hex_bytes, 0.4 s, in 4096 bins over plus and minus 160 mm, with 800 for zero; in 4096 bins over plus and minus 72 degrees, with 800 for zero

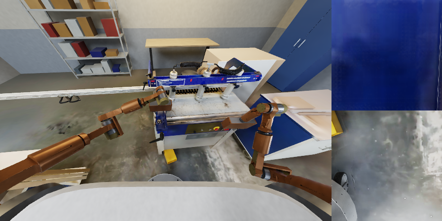R 455 592 349, 0 98 18, 100 0 1, 84. L -37 578 493, -2 97 25, 100 0 8, 78. Base. Camera 626, 0 75 67, 100 -1 0

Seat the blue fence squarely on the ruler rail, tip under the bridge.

80080080080080080000E8F987E8397FB8037FB902800800800
